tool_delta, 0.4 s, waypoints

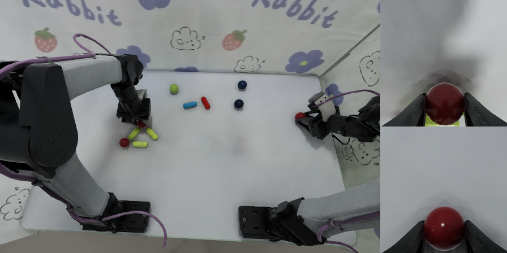R 391 583 234, -39 77 50, 79 -1 62, 35. L -187 580 221, 2 97 -22, 100 0 8, 35. Camera 606, -2 94 33, 100 2 0

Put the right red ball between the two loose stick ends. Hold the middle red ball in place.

R544488459500501498488 L500500500500500500488
